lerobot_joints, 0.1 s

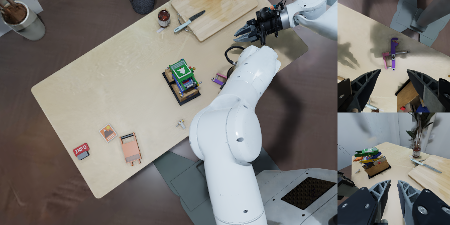R joints -5 -32 -24 -63 79 2 53, 527 -255 150, 36 75 -56, 82 -54 -19, 14. L joints -15 -106 41 -70 -32 10 -51, 409 -143 93, 15 -2 -99, -45 89 -9, 64. Camera 304 207 903, 14 -9 -99, -52 -85 0
{"right_j1.pos": -5.1, "right_j2.pos": -31.5, "right_j3.pos": -23.8, "right_j4.pos": -63.0, "right_j5.pos": 78.7, "right_j6.pos": 2.0, "right_j7.pos": 52.8, "right_grip.pos": 18, "left_j1.pos": -14.9, "left_j2.pos": -106.1, "left_j3.pos": 41.2, "left_j4.pos": -69.9, "left_j5.pos": -32.0, "left_j6.pos": 10.5, "left_j7.pos": -51.0, "left_grip.pos": 81}

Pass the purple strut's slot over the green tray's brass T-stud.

{"right_j1.pos": -5.1, "right_j2.pos": -31.5, "right_j3.pos": -23.8, "right_j4.pos": -63.0, "right_j5.pos": 78.7, "right_j6.pos": 2.0, "right_j7.pos": 52.8, "right_grip.pos": 17, "left_j1.pos": -13.6, "left_j2.pos": -106.0, "left_j3.pos": 40.5, "left_j4.pos": -69.2, "left_j5.pos": -30.2, "left_j6.pos": 10.9, "left_j7.pos": -51.4, "left_grip.pos": 81}
